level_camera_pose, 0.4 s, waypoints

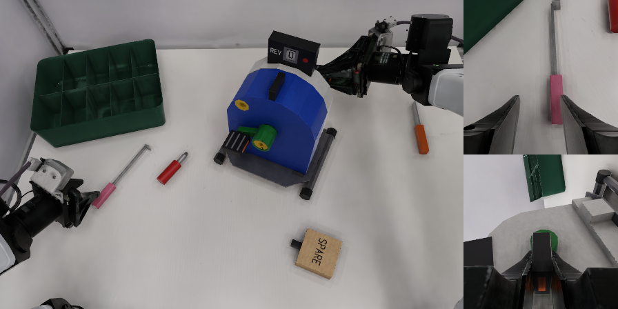R 149 529 484, -87 26 42, 23 97 -11, 16. L -340 645 301, 46 37 81, 83 15 -54, 41. Camera 703, -5 86 50, 100 5 0
R537632371413526542523597489016 L415661325546537581583515446041

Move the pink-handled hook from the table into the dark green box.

R537632371413526542523597489004 L417671322548543576584500446040
